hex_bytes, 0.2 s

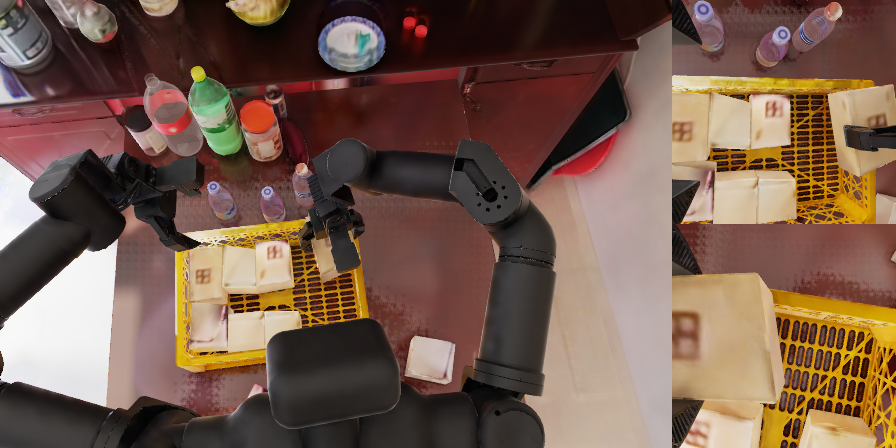R -27 1116 394, 0 100 1, -96 0 -29, 93. L -294 982 391, 34 94 3, 9 0 -100, 103. Camera 1313, -2 93 37, 100 2 0

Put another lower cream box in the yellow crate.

80386B7F78147F987D29F80080080080080080000E
